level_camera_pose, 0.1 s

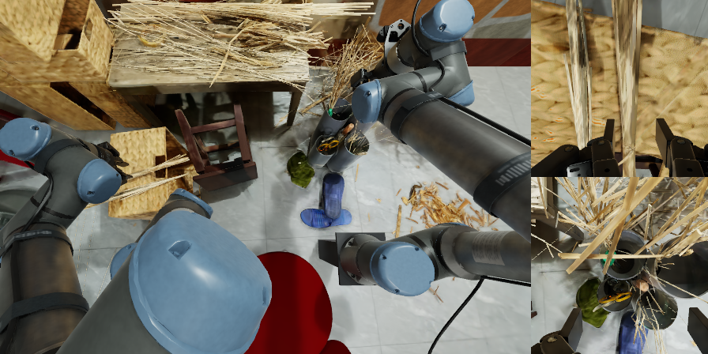R 329 612 441, 0 97 24, 100 0 0, 88. L -434 675 187, -3 100 8, -35 -8 93, 37. Camera 1183, 1 97 24, 100 -1 0
R582653360500597524600500500088 L391669297497600508465492593037

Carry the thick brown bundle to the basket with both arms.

R582650357500597524600500500088 L391669297497600508465492593036
